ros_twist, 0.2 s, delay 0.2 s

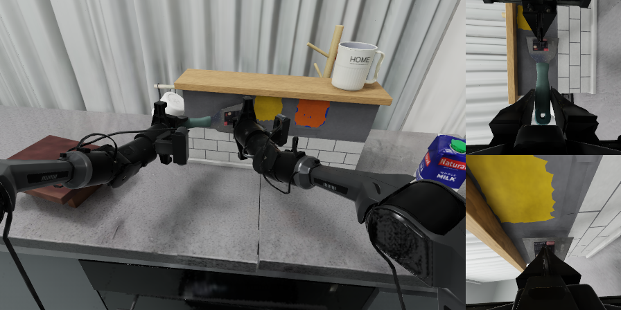R 508 52 186, 90 44 -4, -5 1 -100, 0. L 456 182 186, 93 -35 -9, -9 2 -100, 27. Camera -103 -1 503, 81 8 -58, 11 -99 2

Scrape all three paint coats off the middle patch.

right_twist: {linear: {x: -0.053, y: -0.011, z: 0.005}, angular: {x: 0.00, y: 0.00, z: 0.00}}
right_gripper: {position: 0.000}
left_twist: {linear: {x: -0.039, y: 0.051, z: -0.007}, angular: {x: -0.01, y: -0.03, z: -0.05}}
left_gripper: {position: 0.000}
